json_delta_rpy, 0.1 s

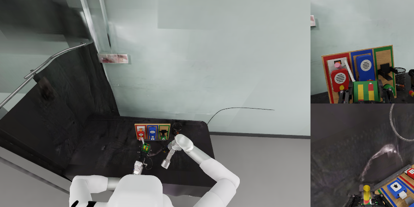R 441 -110 125, 18 30 -94, 26 90 34, 13. L 432 32 188, 94 -23 24, -22 -97 -8, 52. Camera -41 -64 1186, 67 5 -74, 8 -100 1

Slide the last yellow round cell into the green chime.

{"right": {"position": {"x": 10.2, "y": 14.7, "z": 13.0}, "rotation": {"roll": 5.1, "pitch": 4.1, "yaw": -5.8}, "grip": 0.00}, "left": {"position": {"x": 5.5, "y": 7.1, "z": 9.1}, "rotation": {"roll": -2.6, "pitch": -1.5, "yaw": 5.9}, "grip": 0.51}}
